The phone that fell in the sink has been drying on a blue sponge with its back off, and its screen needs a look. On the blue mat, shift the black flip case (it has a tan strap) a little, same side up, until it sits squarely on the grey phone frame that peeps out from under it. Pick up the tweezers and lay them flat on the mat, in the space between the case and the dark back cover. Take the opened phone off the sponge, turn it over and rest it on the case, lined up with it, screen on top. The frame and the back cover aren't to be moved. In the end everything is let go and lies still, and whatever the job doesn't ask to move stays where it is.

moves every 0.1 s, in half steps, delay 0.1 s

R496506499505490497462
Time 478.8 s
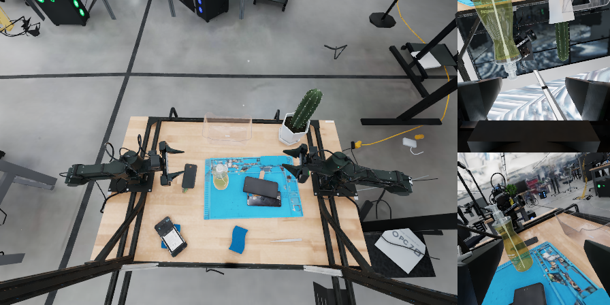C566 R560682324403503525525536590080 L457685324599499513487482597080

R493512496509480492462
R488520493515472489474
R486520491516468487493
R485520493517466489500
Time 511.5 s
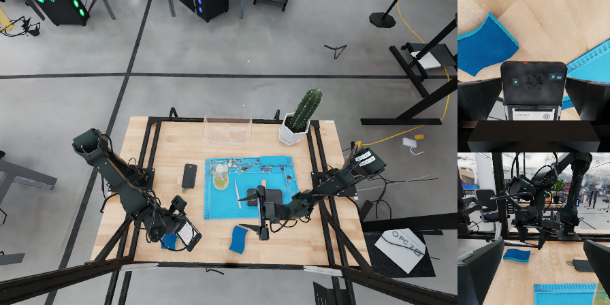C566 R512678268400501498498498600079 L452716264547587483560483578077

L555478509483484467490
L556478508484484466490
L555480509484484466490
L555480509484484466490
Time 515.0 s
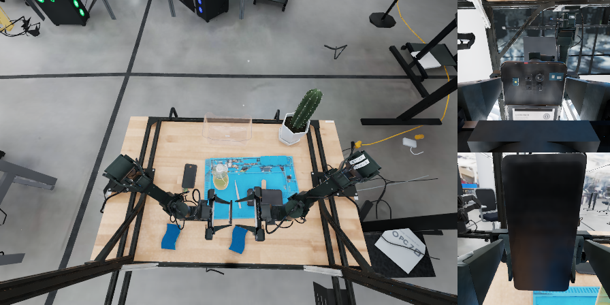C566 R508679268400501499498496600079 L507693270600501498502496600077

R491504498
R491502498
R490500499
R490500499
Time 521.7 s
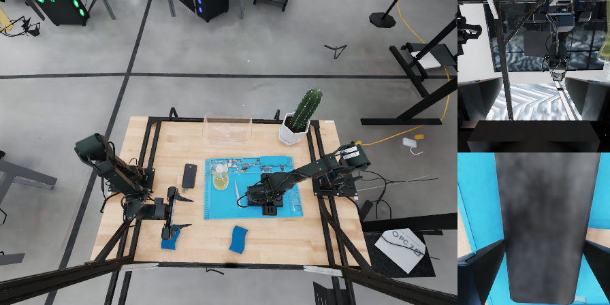C566 R546726291501600497503503600076 L470685271600498499501497600080

R501502498500500500505
hold
hold
hold
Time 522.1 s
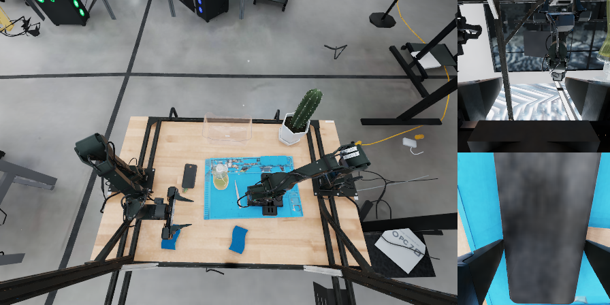C566 R547727291501600497503503600079 L470685271600498499501497600080

hold
R499476502
R500454500
R504436501502500504500
R510432503501500508500
R516422503500500516500
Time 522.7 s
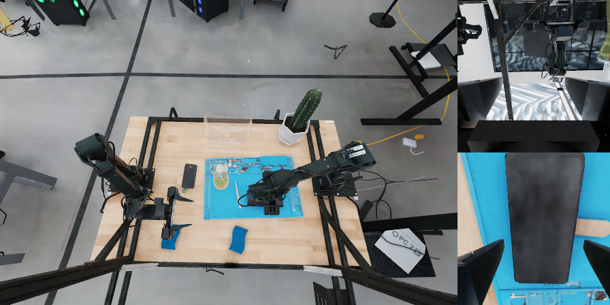C566 R547717291499600497503503600079 L470685271600498499501497600080

R522414505502500520500
R523418506502500520500
R522428505500500518500
R513460503499500510500
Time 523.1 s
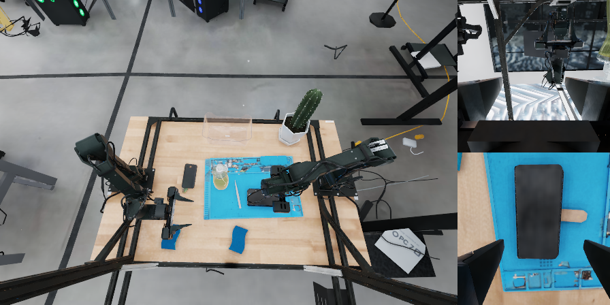C566 R551701292487599498502503600079 L470685271600498499501497600080

R504486501
hold
hold
hold
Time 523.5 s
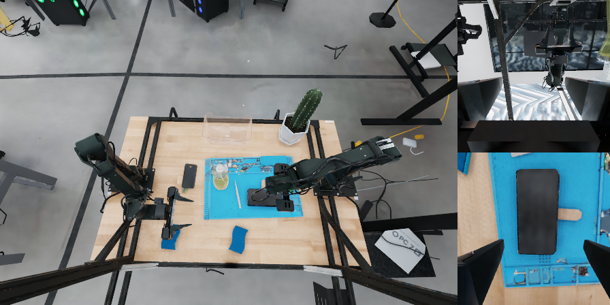C566 R552698292484599498502503600079 L470685271600498499501497600080

hold
hold
hold
hold
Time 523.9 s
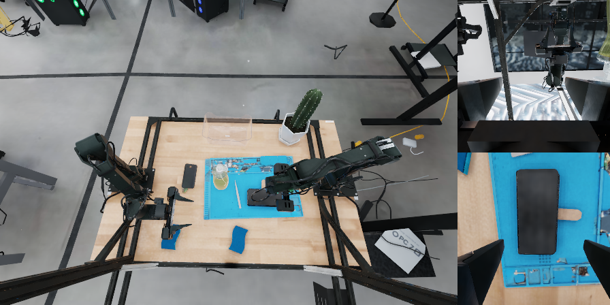C566 R552698292484599498502503600079 L470685271600498499501497600080

hold
hold
hold
hold
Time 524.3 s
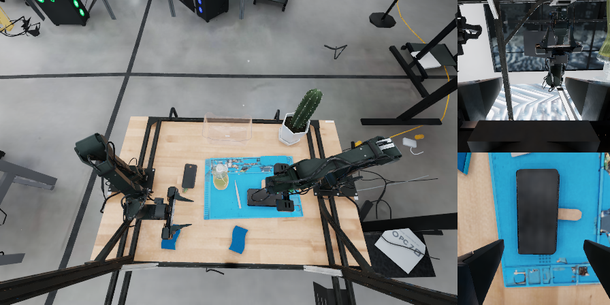C566 R552698292484599498502503600079 L470685271600498499501497600080

hold
hold
hold
hold
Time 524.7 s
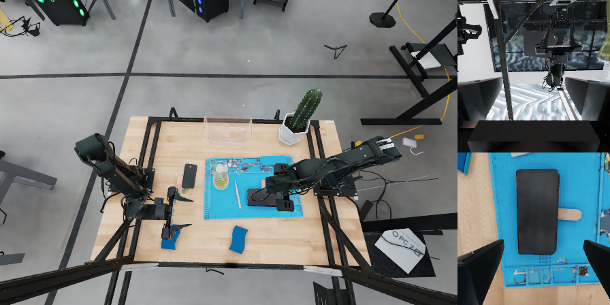C566 R552698292484599498502503600079 L470685271600498499501497600080

done
